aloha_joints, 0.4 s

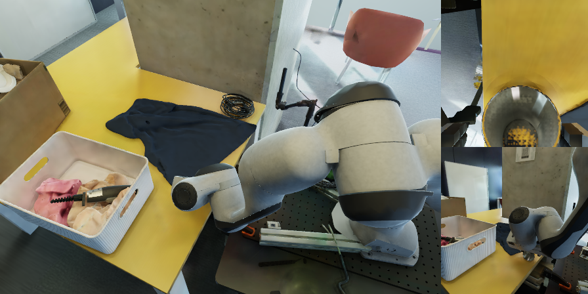R joints 54 42 -38 -123 -18 147 -15, 536 63 37, 7 -59 -81, 99 13 -1, 76. Camera 312 503 841, 24 -60 -76, -93 -37 0
[0.936, 0.742, -0.670, -2.141, -0.320, 2.565, -0.266, 0.97]

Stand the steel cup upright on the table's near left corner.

[1.040, 0.902, -0.741, -2.072, -0.383, 2.484, -0.130, 1.00]
